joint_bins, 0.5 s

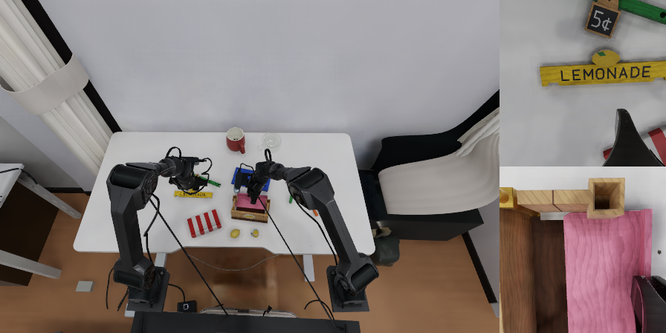R joints 32 143 -91 20 34 -66, 370 -9 47, 2 25 -97, 99 -11 0, 5. L joints -12 120 -61 7 26 -17, 367 226 110, 16 -2 -99, -6 -100 1, 29. Camera -135 -16 1090, 52 1 -85, 1 -100 -1

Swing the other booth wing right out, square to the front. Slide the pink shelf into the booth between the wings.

134 122 144 131 118 129 50 128 128 128 128 128 128 76
